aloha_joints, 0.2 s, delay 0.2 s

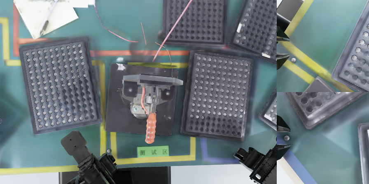R joints 51 -36 -19 -108 -100 48 -50, 101 -411 25, -1 0 -100, -64 -76 0, 23. L joints 23 25 -53 -118 86 -3 85, 101 46 53, 0 1 -100, 58 -81 -1, 23. Camera 300 1 874, 2 -8 -100, 0 -100 8
[0.407, 0.441, -0.925, -2.057, 1.496, -0.053, 1.490, 0.21, 0.890, -0.625, -0.323, -1.879, -1.742, 0.834, -0.871, 0.21]

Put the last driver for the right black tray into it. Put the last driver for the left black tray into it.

[0.335, 0.353, -0.931, -1.884, 1.507, -0.035, 1.425, 0.22, 0.880, -0.622, -0.307, -1.861, -1.721, 0.828, -0.853, 0.22]
